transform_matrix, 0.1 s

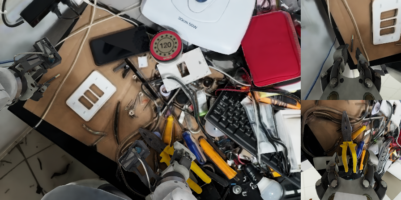R 273 -50 70, 45 16 -88, 87 -31 39, 79. L 322 333 49, 35 -13 -93, -48 -87 -6, 20. Camera 224 -13 1126, 15 7 -99, 40 -92 0
right matrix: 0.209 0.867 0.452 0.273 0.937 -0.309 0.160 -0.050 0.279 0.390 -0.877 0.070; gripper: 0.079
left matrix: 0.802 -0.485 0.349 0.322 -0.470 -0.873 -0.133 0.333 0.369 -0.057 -0.927 0.049; gripper: 0.020

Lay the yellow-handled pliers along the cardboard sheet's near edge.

right matrix: 0.167 0.878 0.448 0.266 0.955 -0.257 0.149 -0.043 0.246 0.403 -0.881 0.064; gripper: 0.078
left matrix: 0.802 -0.495 0.335 0.323 -0.480 -0.867 -0.132 0.333 0.356 -0.054 -0.933 0.045; gripper: 0.019
